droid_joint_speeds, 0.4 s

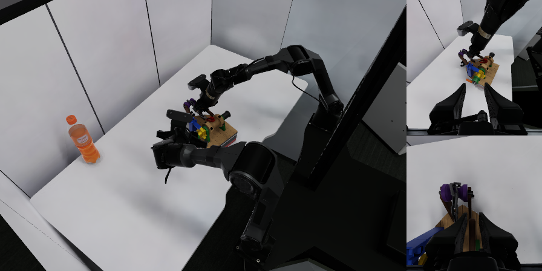R joints 43 126 -103 -25 61 65, 419 -38 117, 41 -10 -91, -22 -98 1, 23. L joints 6 91 -58 -64 63 111, 341 165 210, 26 -77 -58, -95 -32 -1, 39. Camera -38 620 937, 36 -51 -78, -82 -57 0

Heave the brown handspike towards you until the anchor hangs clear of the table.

[0.00, -0.01, 0.01, 0.00, 0.00, 0.00, 0.77, 0.00, 0.00, 0.00, 0.00, 0.00, 0.00, 0.60]
